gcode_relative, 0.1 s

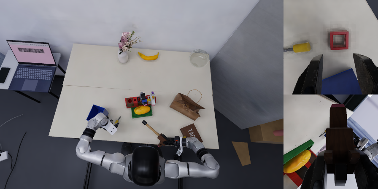R 147 -127 100, 2 93 -38, -64 30 71, 26. L 206 244 77, -12 -14 -98, -80 60 1, 34. Camera 66 27 1124, 35 2 -93, 8 -100 1

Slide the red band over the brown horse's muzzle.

T1 G91 G1 X0.0 Y0.0 Z0.0 A0.0 B0.0 C0.0 S0.0
T2 G91 G1 X0.0 Y0.0 Z0.0 A0.0 B0.0 C0.0 S36.6
